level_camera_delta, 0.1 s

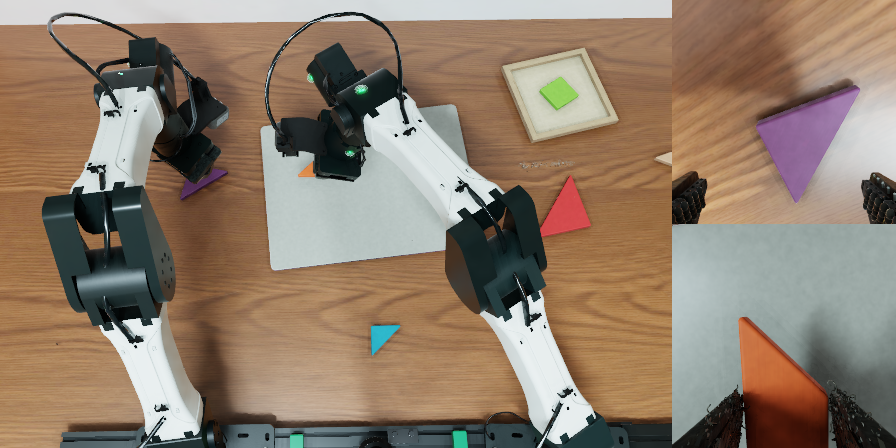R -49 830 407, -37 93 6, 1 -6 100, 33. L -271 830 419, -1 99 11, 81 8 -58, 63. Camera 895, -3 94 34, 100 3 0

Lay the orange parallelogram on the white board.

R500509497498499499490 L492514497496498500501
